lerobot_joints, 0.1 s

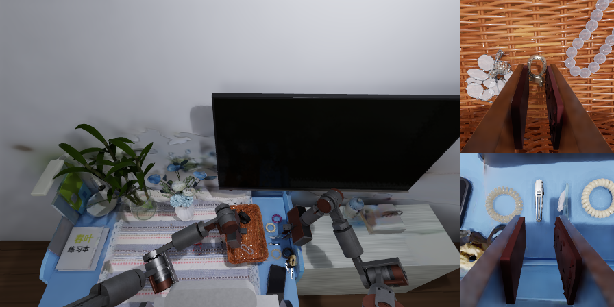R joints 139 -58 -115 -93 71 112 -52, 422 -293 103, 0 37 -93, 100 0 0, 19. L joints -124 -112 153 -71 -27 92 20, 443 -78 38, 0 -24 -97, -100 1 0, 11. Camera -51 -37 1222, 67 -1 -75, -2 -100 -1
{"right_j1.pos": 138.7, "right_j2.pos": -58.0, "right_j3.pos": -114.8, "right_j4.pos": -93.2, "right_j5.pos": 71.0, "right_j6.pos": 112.2, "right_j7.pos": -52.0, "right_grip.pos": 22, "left_j1.pos": -124.5, "left_j2.pos": -112.1, "left_j3.pos": 153.3, "left_j4.pos": -71.4, "left_j5.pos": -27.1, "left_j6.pos": 91.9, "left_j7.pos": 19.9, "left_grip.pos": 13}

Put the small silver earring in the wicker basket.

{"right_j1.pos": 138.7, "right_j2.pos": -58.2, "right_j3.pos": -114.7, "right_j4.pos": -93.1, "right_j5.pos": 71.1, "right_j6.pos": 112.2, "right_j7.pos": -52.0, "right_grip.pos": 21, "left_j1.pos": -124.5, "left_j2.pos": -112.1, "left_j3.pos": 153.5, "left_j4.pos": -71.4, "left_j5.pos": -27.1, "left_j6.pos": 91.8, "left_j7.pos": 20.2, "left_grip.pos": 7}
